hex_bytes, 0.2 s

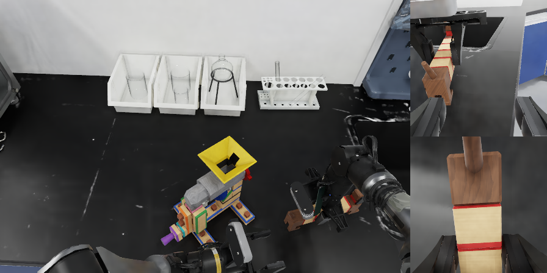R 278 689 339, -4 100 0, -26 -1 96, 31. L 148 665 235, 95 17 26, 25 7 -97, 55. Camera 766, 0 76 65, 100 0 0

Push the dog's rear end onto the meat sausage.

7FE80884E8208057EDFFF8008008008008008006F5
